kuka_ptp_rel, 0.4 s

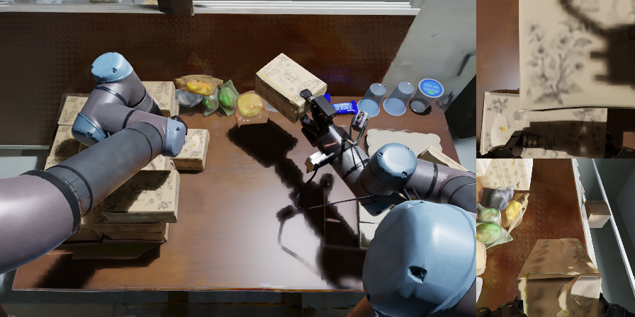R joints 73 -79 125 -51 41 -85, 612 -149 217, 86 51 5, -3 -4 100, 73. L joints 73 -68 107 -132 -104 -17, 579 201 66, 0 -24 -97, -1 97 -24, 87. Camera 43 11 947, 49 -1 -87, 0 -100 1

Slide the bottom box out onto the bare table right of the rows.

R: GRIP(72.6)
L: PTP_REL {A1 -2.17, A2 0.36, A3 -0.41, A4 -0.47, A5 0.16, A6 -2.23}
L: GRIP(87.6)
